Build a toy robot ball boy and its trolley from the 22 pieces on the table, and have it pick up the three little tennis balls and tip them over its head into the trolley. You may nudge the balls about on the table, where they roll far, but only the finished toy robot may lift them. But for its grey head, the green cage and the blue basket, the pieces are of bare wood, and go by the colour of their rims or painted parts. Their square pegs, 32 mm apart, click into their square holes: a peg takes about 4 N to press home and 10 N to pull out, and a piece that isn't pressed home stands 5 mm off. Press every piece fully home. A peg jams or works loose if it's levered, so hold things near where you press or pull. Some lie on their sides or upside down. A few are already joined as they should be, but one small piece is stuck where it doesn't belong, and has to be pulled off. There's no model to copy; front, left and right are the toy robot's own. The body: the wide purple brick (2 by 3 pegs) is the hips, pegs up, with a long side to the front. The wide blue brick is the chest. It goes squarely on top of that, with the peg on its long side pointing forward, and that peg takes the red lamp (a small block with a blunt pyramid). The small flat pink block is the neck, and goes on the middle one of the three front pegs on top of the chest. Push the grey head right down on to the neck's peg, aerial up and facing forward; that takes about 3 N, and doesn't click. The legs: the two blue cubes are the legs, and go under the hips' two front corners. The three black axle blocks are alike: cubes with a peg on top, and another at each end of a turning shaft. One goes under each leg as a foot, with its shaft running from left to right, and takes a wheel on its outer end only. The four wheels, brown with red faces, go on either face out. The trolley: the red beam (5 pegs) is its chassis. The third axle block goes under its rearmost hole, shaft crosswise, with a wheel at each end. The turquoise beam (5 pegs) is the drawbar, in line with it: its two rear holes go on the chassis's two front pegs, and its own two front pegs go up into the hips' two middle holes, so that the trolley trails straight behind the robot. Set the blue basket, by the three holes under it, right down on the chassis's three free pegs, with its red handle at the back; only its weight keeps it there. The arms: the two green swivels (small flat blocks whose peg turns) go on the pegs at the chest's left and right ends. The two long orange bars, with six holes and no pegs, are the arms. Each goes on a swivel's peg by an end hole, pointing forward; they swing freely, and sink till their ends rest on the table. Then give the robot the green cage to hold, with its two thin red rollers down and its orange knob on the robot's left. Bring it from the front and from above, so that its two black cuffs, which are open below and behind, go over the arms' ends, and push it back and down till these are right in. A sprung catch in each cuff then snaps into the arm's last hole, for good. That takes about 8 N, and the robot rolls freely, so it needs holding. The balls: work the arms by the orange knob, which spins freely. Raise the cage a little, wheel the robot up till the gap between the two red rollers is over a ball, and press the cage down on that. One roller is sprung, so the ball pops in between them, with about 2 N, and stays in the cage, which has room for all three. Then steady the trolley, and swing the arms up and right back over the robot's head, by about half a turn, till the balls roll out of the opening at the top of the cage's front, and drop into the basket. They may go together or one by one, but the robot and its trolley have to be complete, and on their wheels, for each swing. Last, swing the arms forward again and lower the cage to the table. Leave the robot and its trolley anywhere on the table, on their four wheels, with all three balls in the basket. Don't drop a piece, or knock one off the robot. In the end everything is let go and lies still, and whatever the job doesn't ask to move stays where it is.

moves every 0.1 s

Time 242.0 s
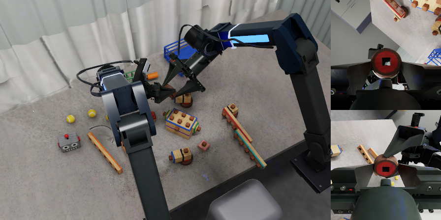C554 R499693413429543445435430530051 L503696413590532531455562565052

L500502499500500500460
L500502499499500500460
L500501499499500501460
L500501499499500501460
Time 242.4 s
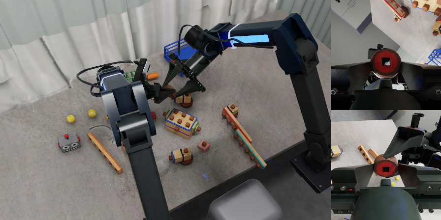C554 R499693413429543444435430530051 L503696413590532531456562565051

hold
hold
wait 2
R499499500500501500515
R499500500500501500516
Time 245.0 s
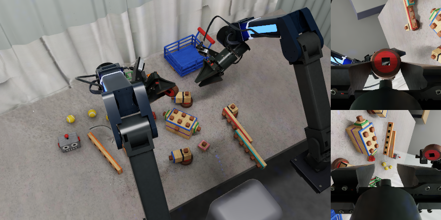C554 R527711433427551454463414464048 L503689412590532531461590519051

R522518509518490509500 L498497497479491496490
R522518507517489508500 L498496498480492496490
R522517506517489508500 L498496497481492495490
R523517505516489508500 L498496497481492495490
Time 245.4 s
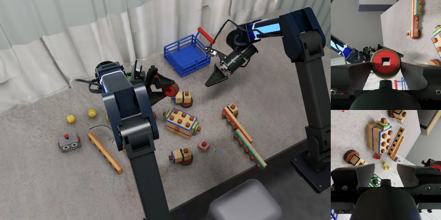C554 R536718437427553457478422442048 L503687411589532532468595493051

R523517505517489509500 L497496497481491496490
R523516503516489509500 L497497496480491496490
R523515502516489509500 L497497497480491496490
R523515501516489508500 L497497497480491495490
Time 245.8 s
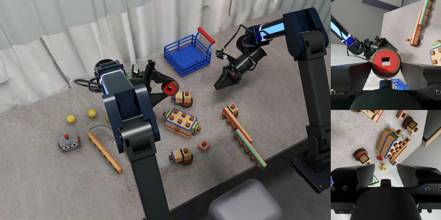C554 R546724439427554459495435424048 L503684411588533534478592468051

R523515500516489508500 L498497496480491495490
R522515499515489509500 L498497496480491495490
R522514499515488509500 L498497496481491495490
R522513497515488509500 L497497496481491496490
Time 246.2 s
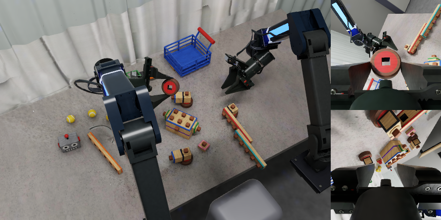C554 R554731440426555460512453413048 L503682411587533535490583445051

R522513496515489509500 L497497497481491496490
R522513495515489509500 L497497496480491496490
R522512495515489508500 L497497496480490495490
R521511494515488509500 L497497496480490495490
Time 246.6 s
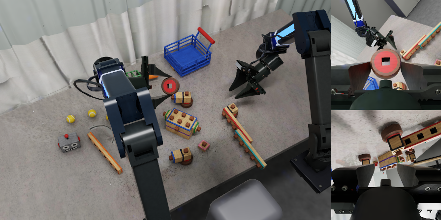C554 R563736441426555462529475408048 L503679410586535537504568427051

R520511493514488509500 L497498497481490495490
R519511491513489509500 L498498496481491496490
R517510491513490509500 L497498496481490496490
R509511489510491507500 L497497496481490495490
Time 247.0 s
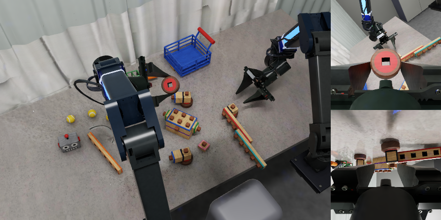C554 R570741440425554462543496410048 L502678409585536538517549415051

R502512488508493506500 L497498496480490495490
R497510490505495504500 L498499496480490495490
R495506492502498503500 L498498495480490495490
R496502495 L498499496482490496490
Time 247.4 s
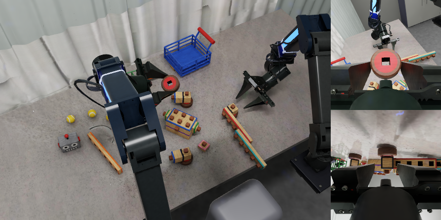C554 R570745438425555462548505413048 L502676409584537540531527409051

R497500496 L499501497483491496490
R498498497497501501500 L500505499486493497490
R498498497497501501500 L502509500489494498490
R498498496497501501500 L502508500493496500490
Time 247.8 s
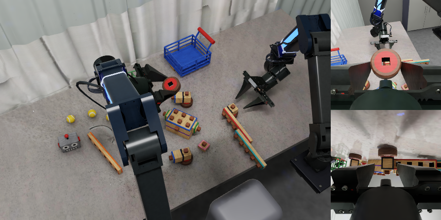C554 R570746438425555462549506413048 L503677408583538540539511409051

R498498496497501501500 L502507501496498501490
R498498497497501501500 L501508501
R499499498 L502510501
L502511501
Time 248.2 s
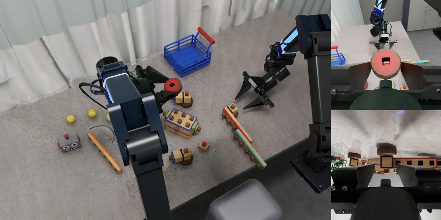C554 R569745437425553462548505412048 L504679409583538540540510409051

L502509501
L500506501499499502490
L499504501
L498504500
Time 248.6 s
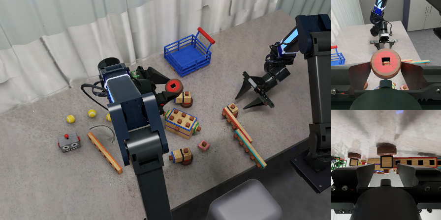C554 R569745437425553462548504412048 L504680409583538541540510409051

L498504500
L499503500
L499502500
hold
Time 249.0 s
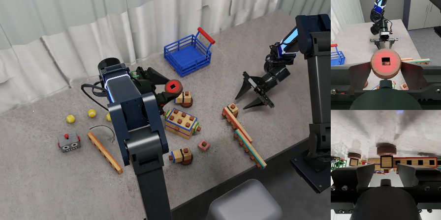C554 R569745437425553461548504412048 L504681409582540541540509409051

hold
hold
hold
R494503496
R490506493
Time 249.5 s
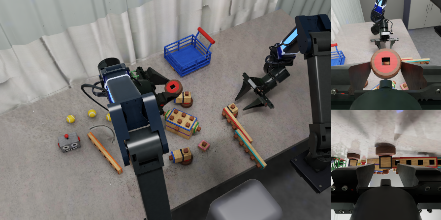C554 R568746435425553461548503412048 L504681409582540541540509409051

R490506496
R491505499
R493504500
R493504499
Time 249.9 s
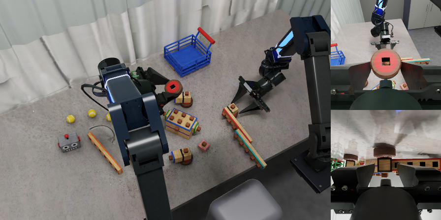C554 R565748433425553461548503412048 L504681409582540541540509409051

R493504500
R495503501
R496503501
R495504499
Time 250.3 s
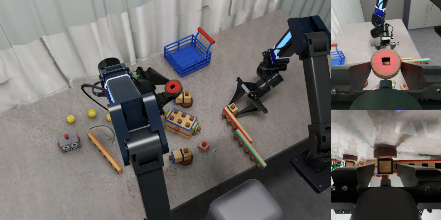C554 R563749433425553461548503412048 L504681409582540541540509409051

R495504499
R497502501
R499501502
R499501502501500500460
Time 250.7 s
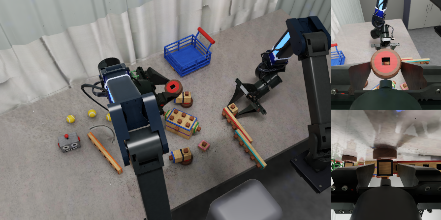C554 R562750432425553461548503412040 L504681409582540541540509409051

R500500502501500500460
R500500502501500500467
R500500501501500500470
R500500501501500500470
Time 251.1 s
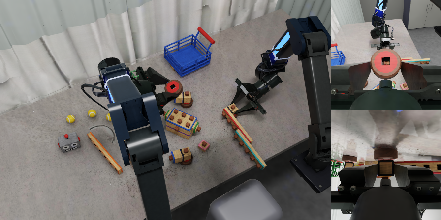C554 R562750432425553461548503412031 L504681409582540541540509409051

R500500501501500500470
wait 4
R499489501
R498477501500499498490
R490467500499499496490
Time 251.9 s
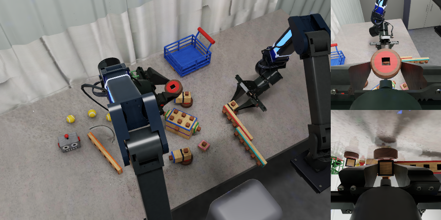C554 R562745434426556463549506413031 L504681409582540541540509409051

R484465495497499493490
R479468493496499491490
R476471493497500489490
R481478493497501491490
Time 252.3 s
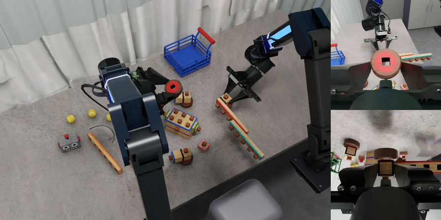C554 R554733433434564461552502415031 L504681409582540541540510409051

R481478494498503492490
R478477493499504491490
R477477494500503492490
R476476492500504493490
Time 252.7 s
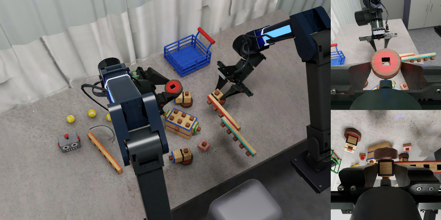C554 R546725430441572464551498414031 L504681409582540541540510409051

R477476490500505493490
R477476491501505495490
R476478489501506496490
R475478489502507496490
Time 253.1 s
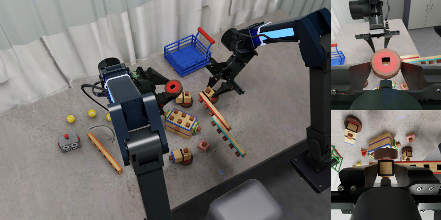C554 R537716426445578470546498411031 L504681409582540541540510409051

R477480490502506497490
R476482489502507498490
R474482487503509499490
R476483489503508501490
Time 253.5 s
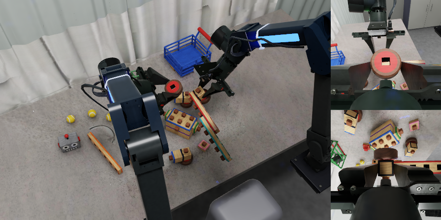C554 R528710421446581478539501408031 L504681409582540541540510409051

R475482488502508502490
R474481486502509503490
R476481488502508504490
R478481489501508505490
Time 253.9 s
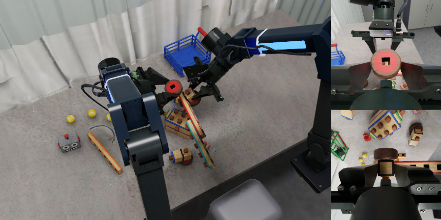C554 R520704414443581485531505405031 L504681409582540541540510409051

R482483490501507504490
R482483490501506505490
R485486493501505505490
R488488495500505504490
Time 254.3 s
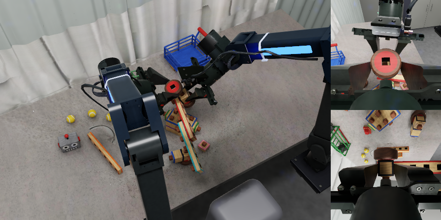C554 R515700410440579490525506403031 L504681409582540541540510409051

R489488496500504504490
R490488497500503504490
R491489498500502504490
R492490498501502504490
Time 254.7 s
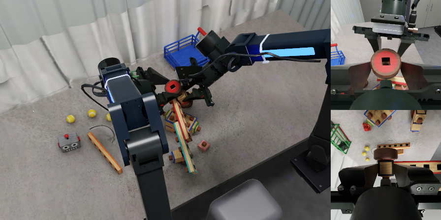C554 R513698408438578492521506402031 L504681409582540541540510409051

R491489497501502504490
R491489497501502505490
R492491499500502504490
R494493501500501503490
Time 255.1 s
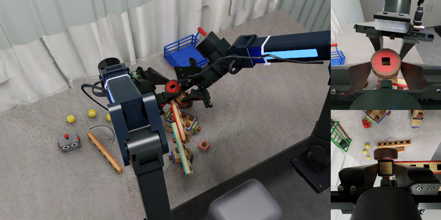C554 R512697407437577493519507402031 L504681409582540541540510409051

R495493502
R495493502
R495494501
R496495501
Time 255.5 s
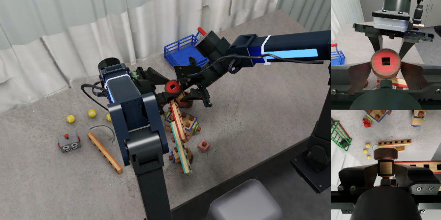C554 R511696407436577493519507402031 L504681409582540541540510409051

R497496501
R497496501
R498497500
R499498499
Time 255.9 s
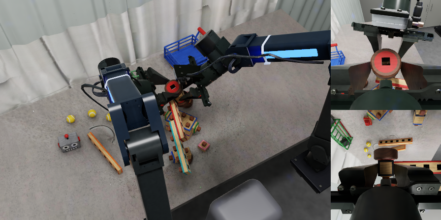C554 R511696407435576494519508402031 L504681409582540541540510409051

R499499499
hold
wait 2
L500501500501500498490
L500502500502501495490
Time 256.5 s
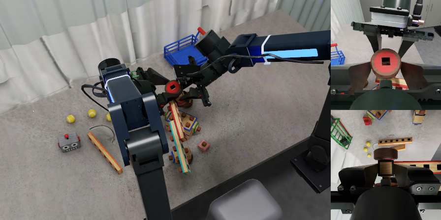C554 R510695407435576493519507402031 L504681409583539541540509409051

L501502501502501495490
L501503501500500497490
L501503501
L501503501
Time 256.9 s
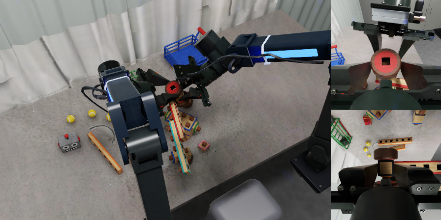C554 R510695407435576493519507402031 L504682409584537541541509409051

L501503501
L502503500
L502504500
L501504501
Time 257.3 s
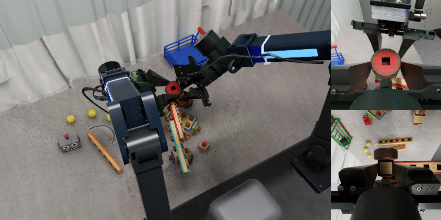C554 R510695407435576493519507402031 L505683409584536541541509409051

L501503501
L501502500
hold
hold
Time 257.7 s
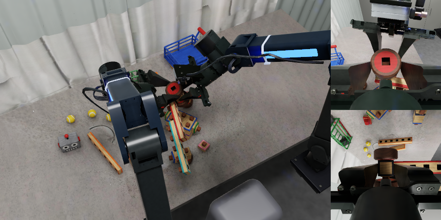C554 R510695407435576493519507402031 L505683409584536541541509409051

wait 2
R494492499501498504490 L500508500498499503490
R488483499502497509490 L499514499495499506490
R483475498502496512490 L499519498495499507490
R480469498503495514490 L499521498496499507490
